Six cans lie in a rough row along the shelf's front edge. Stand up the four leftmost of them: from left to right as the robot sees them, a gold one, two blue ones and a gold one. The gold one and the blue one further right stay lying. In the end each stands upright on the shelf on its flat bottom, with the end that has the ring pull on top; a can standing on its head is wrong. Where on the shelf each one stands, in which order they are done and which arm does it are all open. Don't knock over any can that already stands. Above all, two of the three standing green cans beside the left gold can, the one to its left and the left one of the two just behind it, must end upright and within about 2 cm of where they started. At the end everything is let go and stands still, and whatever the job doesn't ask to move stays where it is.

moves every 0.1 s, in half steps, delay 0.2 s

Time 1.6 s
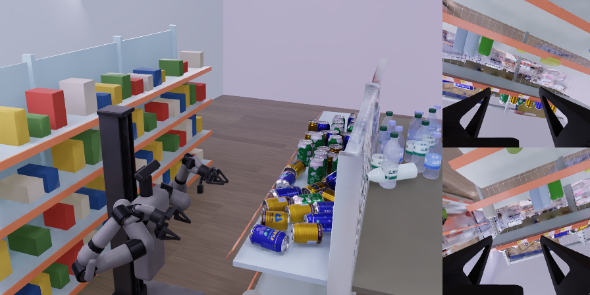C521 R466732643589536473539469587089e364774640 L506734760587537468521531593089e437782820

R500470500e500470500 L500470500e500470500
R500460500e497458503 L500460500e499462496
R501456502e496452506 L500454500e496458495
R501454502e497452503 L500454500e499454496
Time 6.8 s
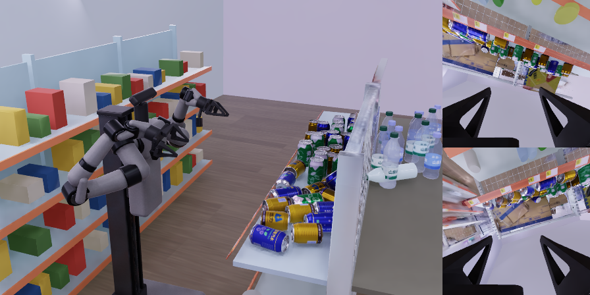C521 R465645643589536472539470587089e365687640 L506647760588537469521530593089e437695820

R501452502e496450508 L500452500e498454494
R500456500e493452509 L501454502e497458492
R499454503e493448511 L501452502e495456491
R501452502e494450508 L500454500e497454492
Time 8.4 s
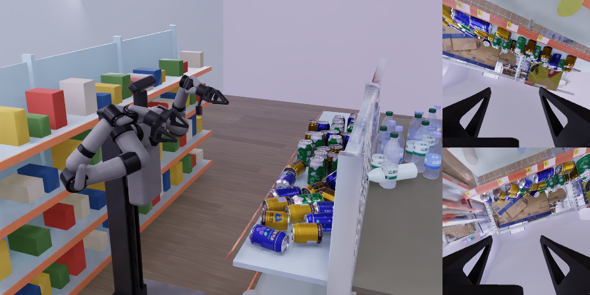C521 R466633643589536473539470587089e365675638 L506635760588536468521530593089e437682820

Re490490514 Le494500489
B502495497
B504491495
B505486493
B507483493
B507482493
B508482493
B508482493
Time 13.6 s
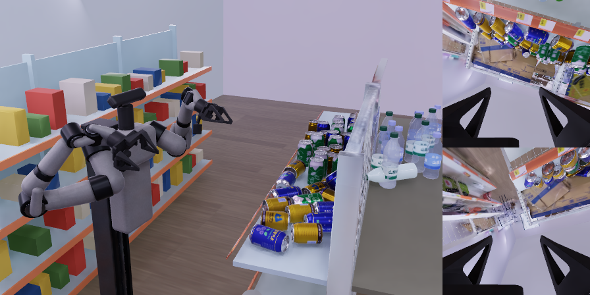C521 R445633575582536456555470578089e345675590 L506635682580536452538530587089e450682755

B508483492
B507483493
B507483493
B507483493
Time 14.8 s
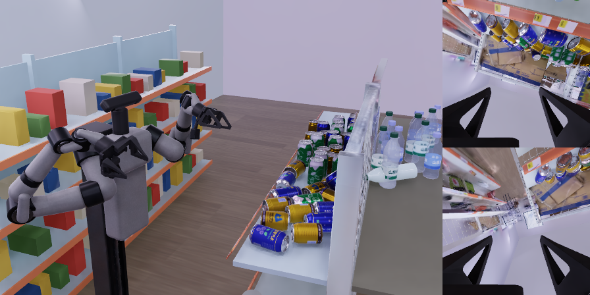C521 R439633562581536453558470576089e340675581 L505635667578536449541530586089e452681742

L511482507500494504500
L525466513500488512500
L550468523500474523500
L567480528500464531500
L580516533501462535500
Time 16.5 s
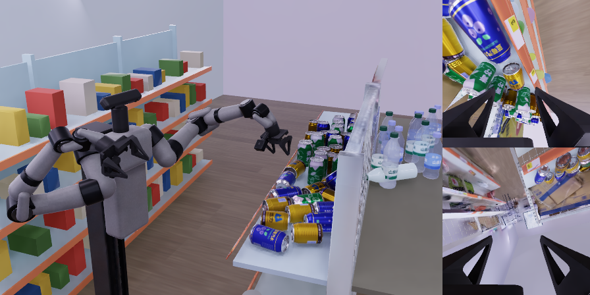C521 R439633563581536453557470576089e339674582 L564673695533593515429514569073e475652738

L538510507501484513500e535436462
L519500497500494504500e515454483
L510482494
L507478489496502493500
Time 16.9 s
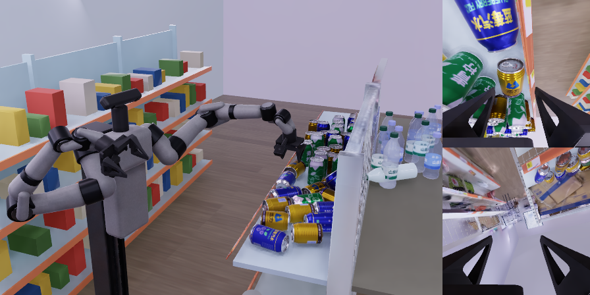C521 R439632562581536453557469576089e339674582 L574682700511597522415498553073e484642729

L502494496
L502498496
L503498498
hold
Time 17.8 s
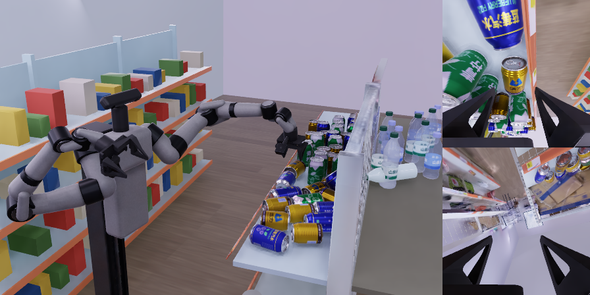C521 R439632562581536453557469576089e339674582 L575680698514597518416502554076e485640728

L504550507e506484491
L502532503e503478498
L502516499
L507500493
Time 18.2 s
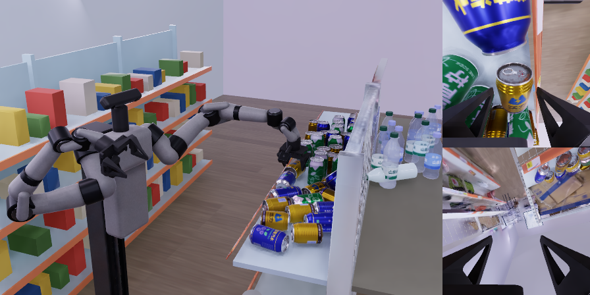C521 R439632562581536453557469576089e339674582 L576694702507598518416496554080e487639725

L502508496
L502504499
Le501486497
Le501484497
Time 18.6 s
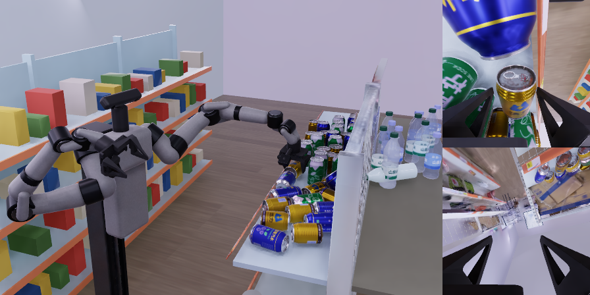C521 R439632562581536453557469576089e339674582 L577694701509598517416498555080e488638725

L499494498
L500490493
L501494497
hold
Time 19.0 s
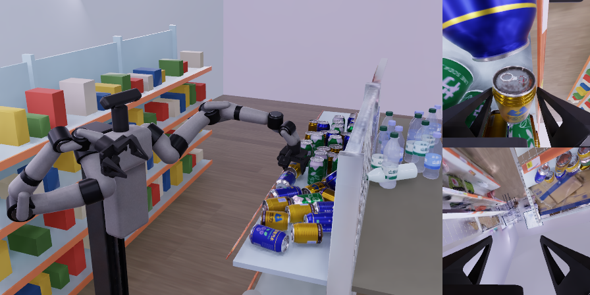C521 R439632562581536453557469576089e339674582 L577695701508598517416497554080e488637725

hold
hold
hold
hold
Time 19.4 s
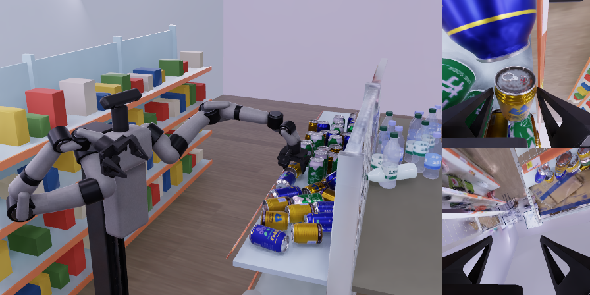C521 R439632562581536453557469576089e339674582 L577694701509598517416498555080e488637725

L499494498
L499490498
L499492498
L497498499
L497502499501500502472e501486497
L497500499501500502472e501486497
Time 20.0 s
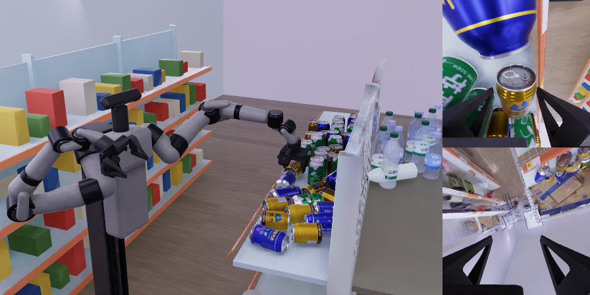C521 R439632562581536453557469576089e339674582 L578693701509598517417498555080e488636725

L501496497500500500484
L501496497499500498488
L501496497499500498488
L501496497500500500488
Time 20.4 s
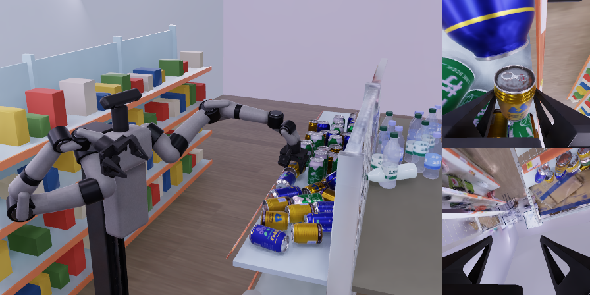C521 R439632562581536453557469576089e339674582 L577694701508598518416497555065e488635724

L501480502
L502464503
L503430505487492494490
L505404504475486490490
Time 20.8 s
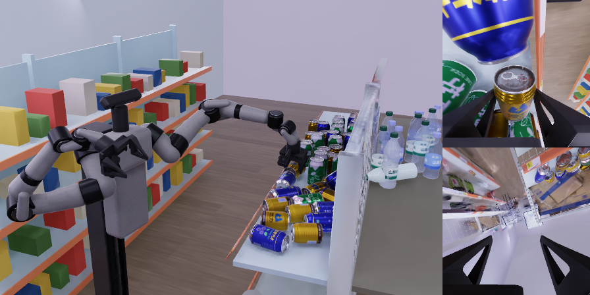C521 R439632562581536453557469576089e339674582 L577692700508598517417497555065e487635725

L506408501459478488490e474492538
L505426504449472487490e473512543
L505460504446468487490
L506484501444468486490
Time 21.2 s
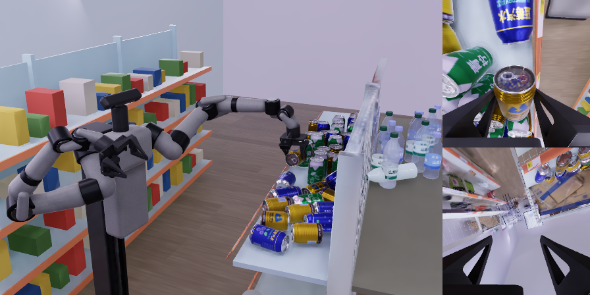C521 R439632562581536453557469576089e339674582 L578678701513599499412512545065e484635729

L506496501446470487490
L506496506445470488490
L506496506446468489490
L505496504446468489490
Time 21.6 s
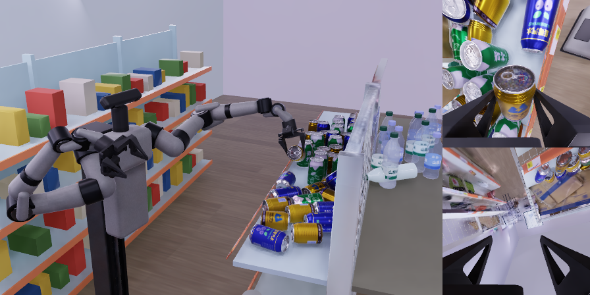C521 R439632562581536453557469576089e339674582 L579674702528588463407534512065e477650738

L503498505445470492490
L503496505445470495490
L504496507446470496490
L505492504445470495490
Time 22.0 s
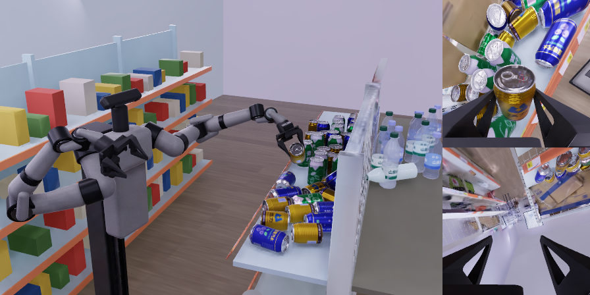C521 R439632562581536453557469576089e339674582 L580674703544567440410537476065e471665740

L505490504446470496490
L505490504444472498490
L505508504443474500490
L504530502444476502490
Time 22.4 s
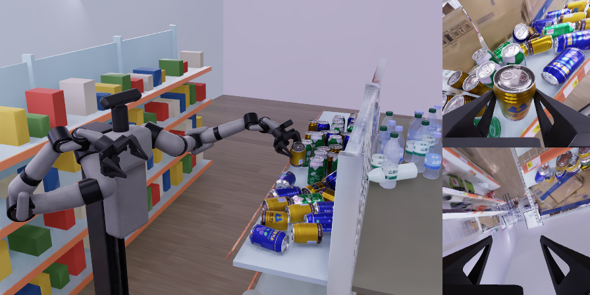C521 R439632562581536453557469576089e339674582 L581675704559541430419523446065e466679738

L501544497458484505490
L499538498469490503490
L501508497486494500490
L502490496495498496490
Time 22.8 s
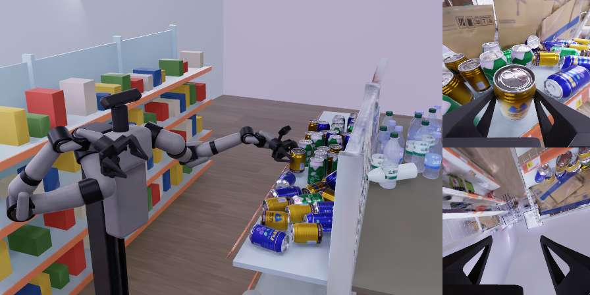C521 R439632562581536453557469576089e339674582 L581683705567523429427503432065e462689734

L501484494
L501484494
L500486493
L501486494
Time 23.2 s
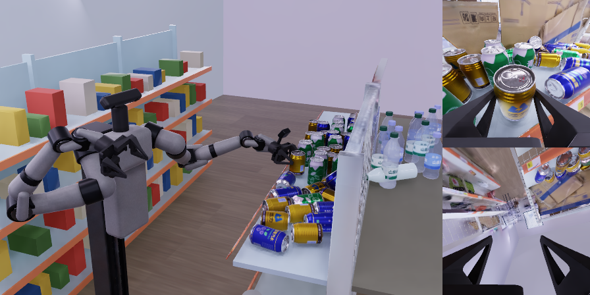C521 R439632562581536453557469576089e339674582 L582685706568521430428500430065e461691733

L501488494
L500492496
L498496497
hold
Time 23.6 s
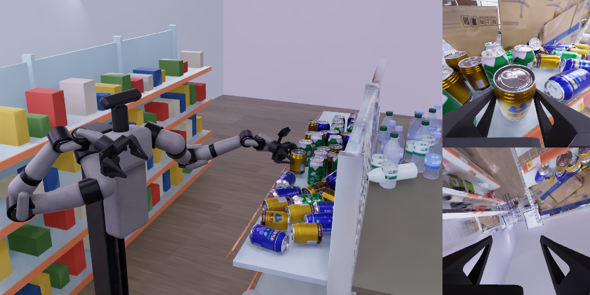C521 R439632562581536453557469576089e339674582 L582683705568520430428501430065e461691732

hold
hold
L500508500
L500518500
L501522502
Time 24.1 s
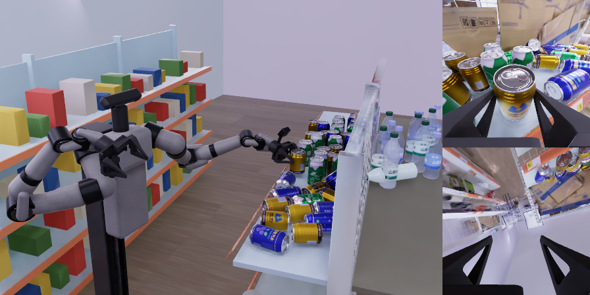C521 R439632562581536453557469576089e339674582 L582683705568519429428501431065e461691732

L502524506
L500516507
L500512504
L500510504501498502518
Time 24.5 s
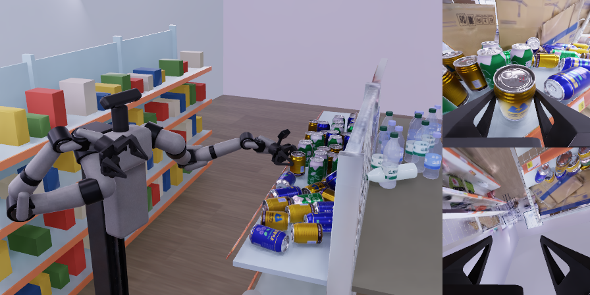C521 R439632562581536453557469576089e339674582 L582685704568518429427501431065e460692732

L500508504501498502518
L502506506501498502514
L502508506
L502508506
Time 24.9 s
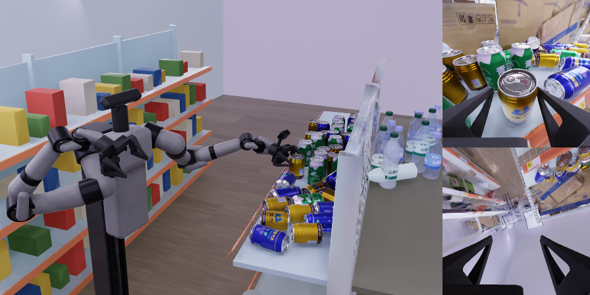C521 R439632562581536453557469576089e339674582 L582686704568518429427501431081e460692732

L500508504
L500506504
L487488517
L474468530
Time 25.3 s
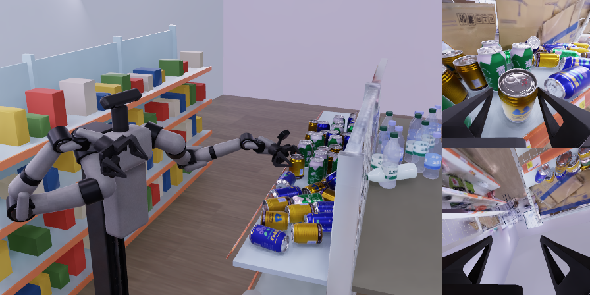C521 R439632562581536453557469576089e339674583 L582686704568518429428501431081e460692732

L460438535504504502500
L451428527505508504500
L462438500518520505500
L477462467529532508500
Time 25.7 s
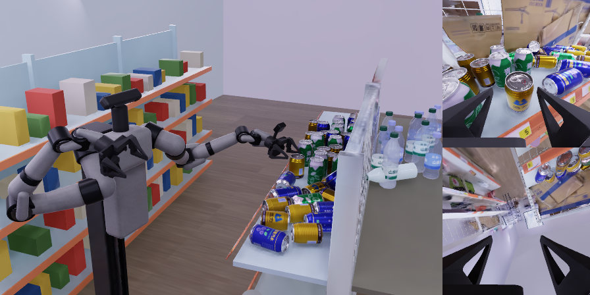C521 R439632562581536453558469576089e339674583 L577677712569520430429502430081e458690734

L487488449539538513500
L491498449544538513500
L490502440546540513500
L489506438546540513500
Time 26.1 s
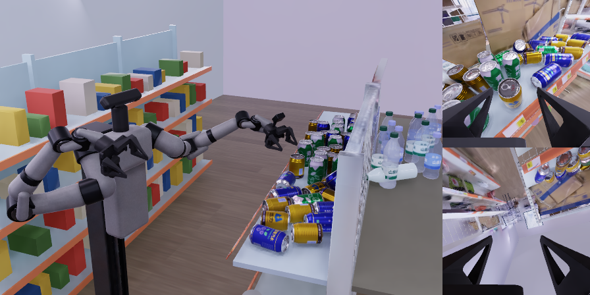C521 R439632562581536453557469576089e339674582 L572670707553538424416511447081e462680740

L489502438545542512495
L489500438545542512495
L489494438544540510500
L490490440546540509500
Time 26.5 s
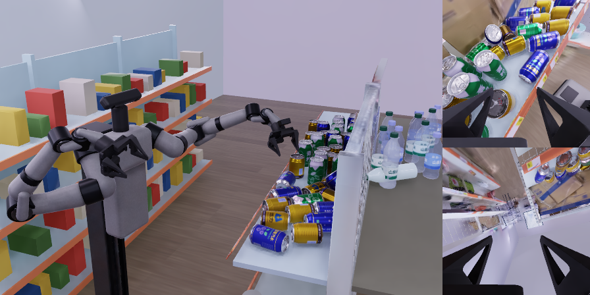C521 R439632562581536453557469576089e339674582 L570673693523569431403514481077e472661740

L490494443546540509500
L490496443545542512500
L490514447545540512500
L491536451547538511500
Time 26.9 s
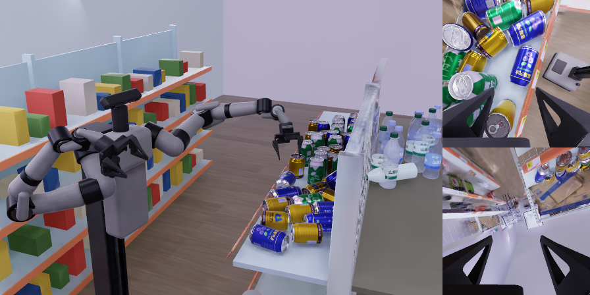C521 R439632562581536453557469576089e339674582 L569674681501588452401509513077e481640733

L486550464535530511500
L488556481524520511500
L492530495510508508500
L493510497503502505500e504488488
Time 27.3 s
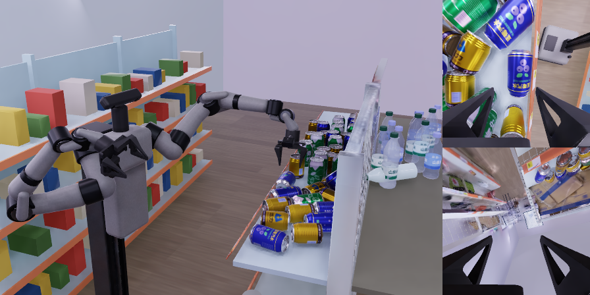C521 R438632562581536453558469576089e339674583 L568681673490597476406499535077e487626721

L495498496e500486493
L498494497
L498496494
L497496495
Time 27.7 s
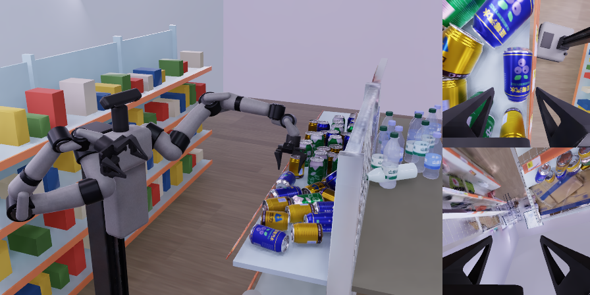C521 R438632562581536453558469576089e339674583 L567683674488597478406496535077e488625719

L498498497
hold
hold
hold
hold
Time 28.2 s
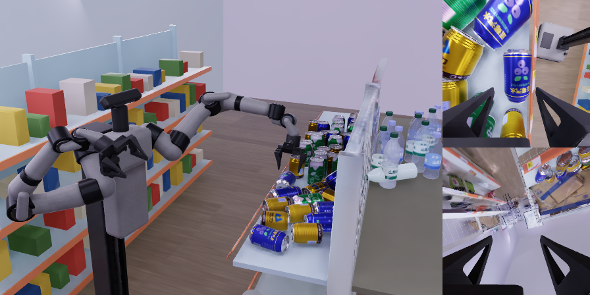C521 R438632562581536453558469576089e339674583 L567682673488597477407496536077e488625719

L491520494503500501500
L483544487506500501500
L484550489507498503500
L493542500
L497534502
L497526502
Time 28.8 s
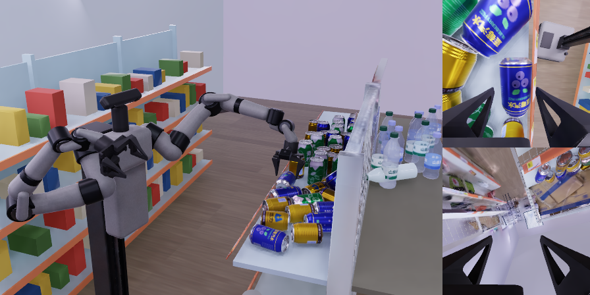C521 R439632562581536453558469576089e339674583 L565689670487597479407496536077e489626719

L498514504
L499506506
L502502506
L502502506
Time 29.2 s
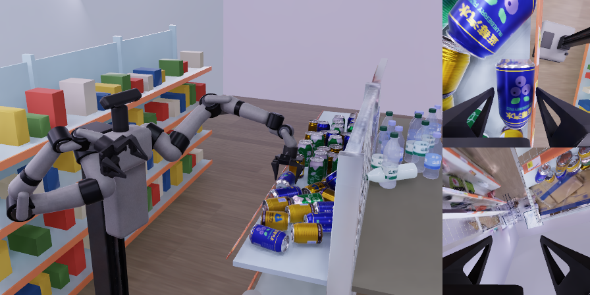C521 R439632562581536453558469576089e339674583 L564692669487597479407495536077e489627719

L502502506
L502502506
L500500504
hold
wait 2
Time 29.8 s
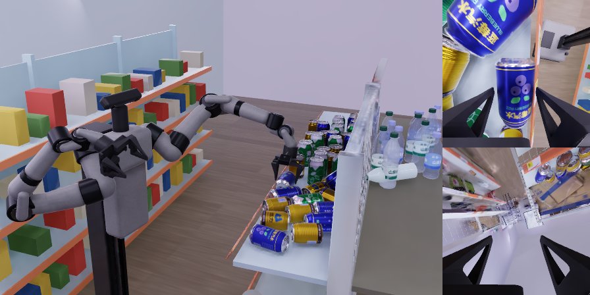C521 R439632562581536453558469576089e339674583 L564693670487597480407495536077e489627719

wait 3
L499504498
L499510498
L499508498
L500500500
L502494499497500499475
L502494499497500499475
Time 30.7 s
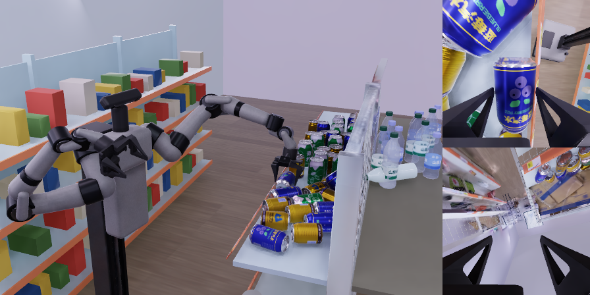C521 R439632562581536453558469576089e339674583 L564694670487597480407495535077e489628719

L501496497500502500487
L501496497500502500487
L501494497500500500487
L506478510
L512460519
L513432517500512493490
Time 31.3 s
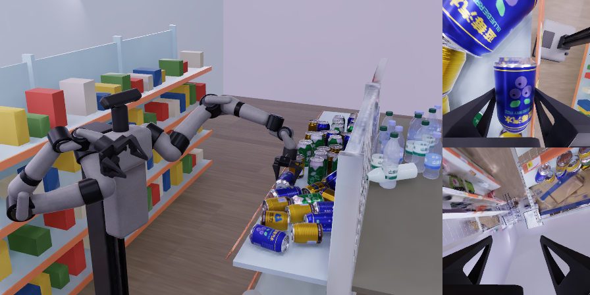C521 R439632562581536453558469576089e339674583 L564694670487597480407495535066e489627719

L513406506500522486490
L512386500501536476490
L509382504502546470490
L507382503500548467490e476464518
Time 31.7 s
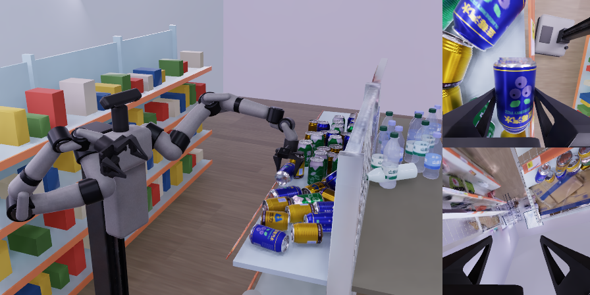C521 R439632562581536453558469576089e339674583 L566684674489598483411498545066e488625720

L507388503499548465490e476464515
L509404504498546463490
L510420501496546460490
L510448505495544458490
